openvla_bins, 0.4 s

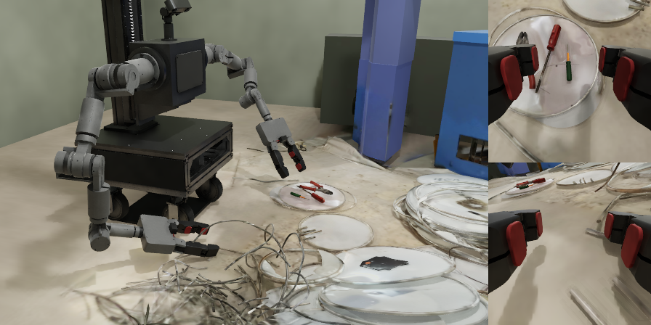R -141 313 1803, 87 17 47, 33 51 -79, 106. L 249 45 2227, 42 90 -16, -76 25 -60, 106. Camera 952, 0 -94 -34

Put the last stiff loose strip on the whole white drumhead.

127 127 131 128 126 128 255 128 128 128 128 128 128 255
